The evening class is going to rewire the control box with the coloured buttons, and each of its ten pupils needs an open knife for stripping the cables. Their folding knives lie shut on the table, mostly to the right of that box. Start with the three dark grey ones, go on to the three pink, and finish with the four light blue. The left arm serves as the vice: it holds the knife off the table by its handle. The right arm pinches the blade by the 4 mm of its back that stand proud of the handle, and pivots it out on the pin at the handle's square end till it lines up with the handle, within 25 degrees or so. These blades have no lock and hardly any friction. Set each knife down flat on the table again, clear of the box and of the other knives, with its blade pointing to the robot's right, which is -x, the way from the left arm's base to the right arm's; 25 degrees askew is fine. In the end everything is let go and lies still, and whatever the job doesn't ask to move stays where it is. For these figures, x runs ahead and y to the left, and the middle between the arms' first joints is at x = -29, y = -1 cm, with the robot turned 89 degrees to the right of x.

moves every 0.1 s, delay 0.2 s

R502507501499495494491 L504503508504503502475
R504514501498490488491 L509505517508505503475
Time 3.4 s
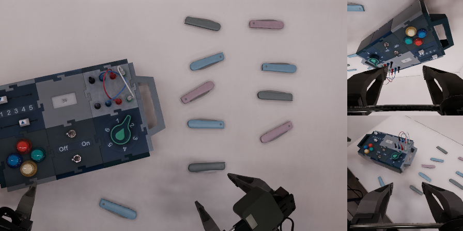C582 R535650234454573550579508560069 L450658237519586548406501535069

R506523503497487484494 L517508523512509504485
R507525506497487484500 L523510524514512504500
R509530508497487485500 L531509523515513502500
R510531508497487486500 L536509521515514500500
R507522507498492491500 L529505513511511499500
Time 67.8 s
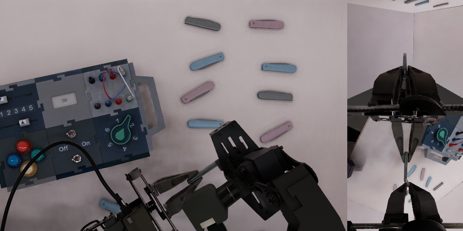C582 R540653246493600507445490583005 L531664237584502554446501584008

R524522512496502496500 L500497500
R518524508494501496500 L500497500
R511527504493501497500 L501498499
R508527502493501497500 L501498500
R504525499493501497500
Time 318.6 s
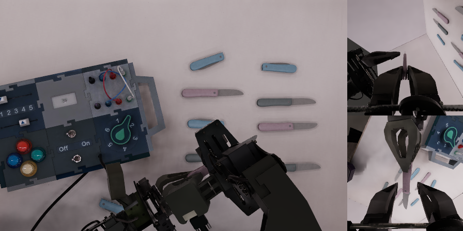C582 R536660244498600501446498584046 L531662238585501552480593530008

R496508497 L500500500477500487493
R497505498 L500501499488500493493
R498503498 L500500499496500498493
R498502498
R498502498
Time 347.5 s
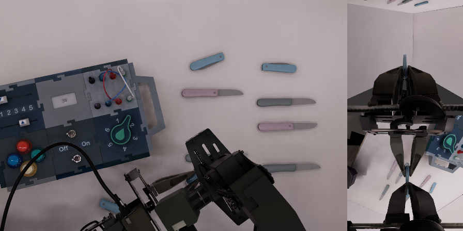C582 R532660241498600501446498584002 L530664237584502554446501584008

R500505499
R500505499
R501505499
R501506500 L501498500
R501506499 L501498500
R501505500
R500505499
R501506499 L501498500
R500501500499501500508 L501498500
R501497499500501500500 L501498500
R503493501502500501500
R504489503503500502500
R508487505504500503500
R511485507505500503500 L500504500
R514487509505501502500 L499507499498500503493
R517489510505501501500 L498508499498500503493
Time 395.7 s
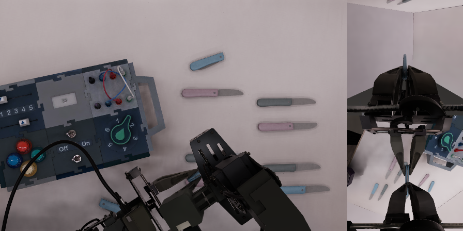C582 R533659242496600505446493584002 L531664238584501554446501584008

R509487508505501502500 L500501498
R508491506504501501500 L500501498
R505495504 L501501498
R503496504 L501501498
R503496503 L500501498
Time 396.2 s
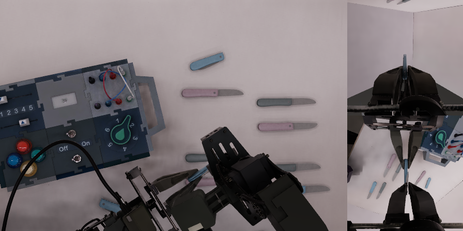C582 R536655243492599509447488584002 L531664238584501554446501584008

R503497503 L500501498
R503497503
R502497503 L500501498
R502497503 L501501498
R502497502 L500501498
R502497503
R502497503
R502496503 L501501498
R502497503
R502497503
R503497503 L500501498
R503497503 L500501498
R502497502
R502496503
R502497503 L500501498
R502497503 L500501498
R502497503
R502497502 L501501498
R502497502
R502497503
R502497503
R502497503501500500516
R502497503501500500516
R501497502501500500510
R500497502 L498501502
R499497502 L498500503
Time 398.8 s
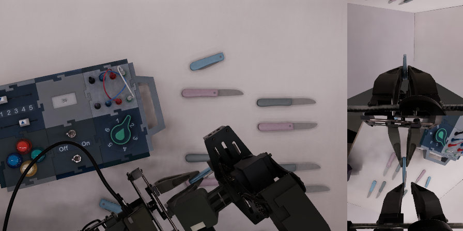C582 R537655244493599510447488584016 L531665237585501553447501585008

R498496502 L498500503
R498497501 L498500503
R496499500 L498500503
R494502499499500500500 L498500503
R493504497 L498500503
R492505497498499499500 L498500503
R491504497 L499500503
R492505496498500499500 L498500503
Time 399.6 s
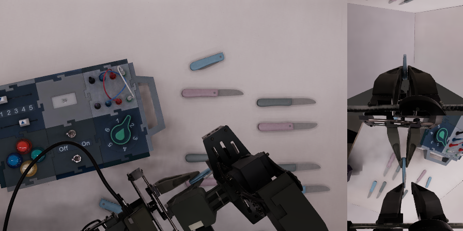C582 R536656244494599509447489584016 L531665237585501553447501585008

R492504497 L498500503
R494502498499500500495 L498499504
R495500499500499500495 L498500503
R497499500500500501495 L498499503
R496499500500500501495 L498500503
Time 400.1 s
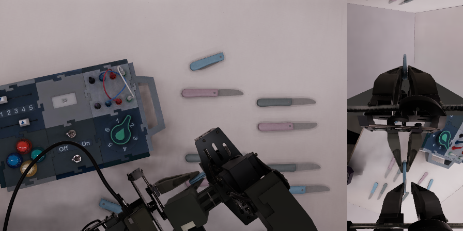C582 R534658242495600507447492585014 L531665237585501553447501585008

R497499500500500500495 L499500503
R496499500
R497499500
R496499500
R496499500
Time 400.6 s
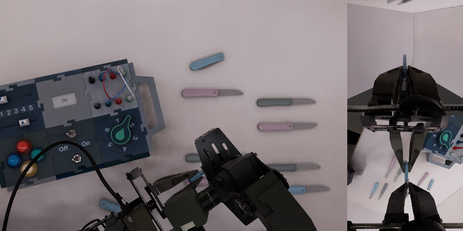C582 R535658242495600506447493585004 L531665238584501554446501584008

R496498501
R496498501501499501496
R496499500
R496498501
R496498501
R497498500
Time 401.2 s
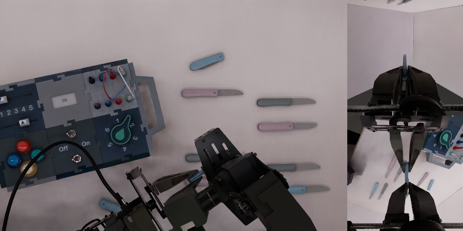C582 R535658242495600506447492585003 L531665238584501554446501584008

R496498500501500501508
R497499500
R496498500
R496498500
R496498500
R497498501
R497498501
R496498500
R497498500
R496498500
R496498501
R496498500
R497498500
R496498500
R497498500
R496498500
R497498500
R497498500
R497498500
R496498501
R496498500
R497498500
R496498501
R496498501
R497498501
R499494502502499501500
R502492504503499502500
R509488508505500502500
R515484512506500503500
R522485516506500502508
R527488518506501500500 L499502499
R529495519505502499508 L498502498
R530500519503501498500
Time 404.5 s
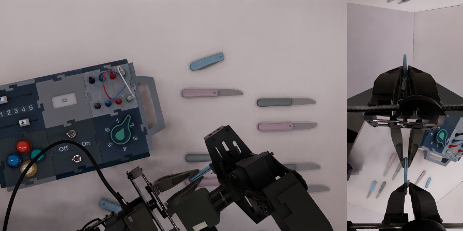C582 R538655244492599509446488583005 L531664238584501554446501584008

R529507519501501497500
R526513516498501497500 L500497499
R520518513497501497500 L500497499
R515520510496501497500 L501496500
R507513506497500498500 L501498500
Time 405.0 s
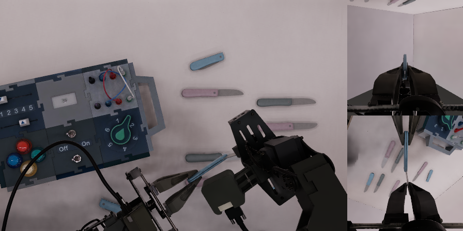C582 R548658251495599510447489584004 L531665237584502554446501584008

R503513504496499499500 L501498500
R502514503496499499500 L501497500
R501514502496500499500 L501497501
R501508503 L501497501
R500507502498500500500 L501497501
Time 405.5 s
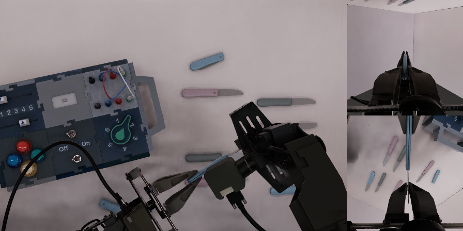C582 R551665253498600504446496584003 L531665237584502554446501584008

R499507502
R498507501498500500500
R498507500497500499500 L501497500
R498505500 L501498500
R497504501 L501498500
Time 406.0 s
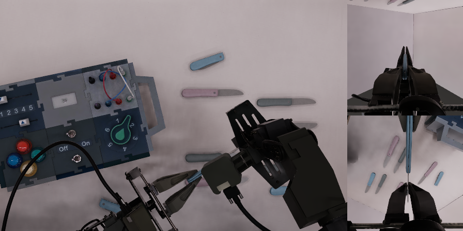C582 R551669253499600500446499584003 L531665237584502554446501584008

R497502501 L501497501
R497501501499500500528
R497501501499500500528
R497500500500499500517 L500498501
R497498502 L501497501
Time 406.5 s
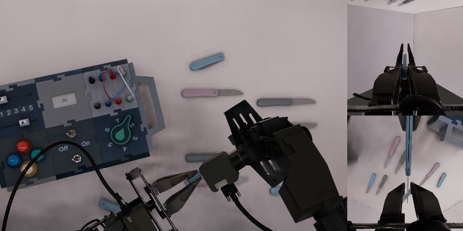C582 R551671253500600498447502585020 L531665237584502554446501584008

R498498502
R498498501 L501498501
R497497501 L500498501
R498498501
R498498501 L501498500
R498498501 L501498500
R498498501 L501497501
R498498501 L501498500
R498498501
R498498501 L501498500
R499498501 L500498501
R500498502
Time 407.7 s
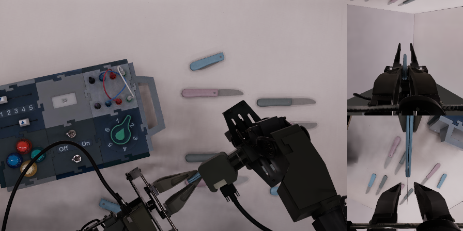C582 R551672253500600498446502584029 L531665237584502554446501584008

R500498501 L501498500
R500498501
R500498502 L501497500
R499498502
R500498502 L500498501
R500498501
R500498501 L500498501
R500498502 L501498500
R500498501 L500498501
R500498501 L501498500
R500498502 L501498500
R499498502
L500498501
R500498501
R500498501
R500499501 L500498501
R498488500503501501517 L501498500
R495477499505501502517
R487469495507501502510 L500500501518499510493
R480467490507501503500 L500499501536500520493
R482475492506500502500 L500500501531500518493
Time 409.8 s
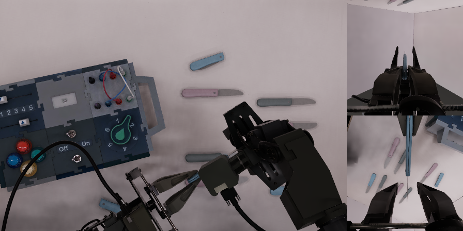C582 R550668252499600501446499584045 L531665237584502554446497584008

R482485491503500502500 L501500499531500518493
R481493490500500501500 L500499501533499519493
R480496489 L501501500532500519493
R483501490498500500500 L501500500530500518493
R488504494498501499500 L501499500529500516493
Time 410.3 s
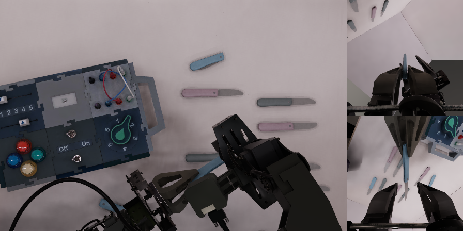C582 R542660247496600506446493584046 L530665238583501555457440567008

R492507496497501499500 L501499501525500514493
R494508496497501499500 L500501500520500511493
R495506497 L500501500514500508493
R496507498498500499500 L501501500519500511493
R497508499497500499500 L500502500526500515493
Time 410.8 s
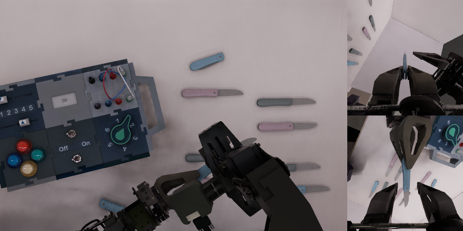C582 R537662244497600503446496584046 L530665238583500555476410536008

R497509499497501498500 L500502500530500518493
R498508499497501499500 L500502501523500514493
R498504500 L500502500510500507493
R499502501 L500501501502500502493
hold
